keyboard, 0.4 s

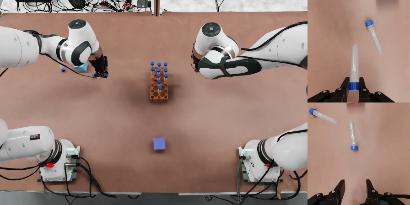R 231 908 553, 6 99 13, 10 12 -99, 42. L -282 915 506, 6 99 -8, 24 6 97, 21. Camera 1045, -1 94 35, 100 1 0

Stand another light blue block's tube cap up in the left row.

R> d25 f14 w8 q1 l8 x1 L> d57 r14 k1 q3 l9 x20
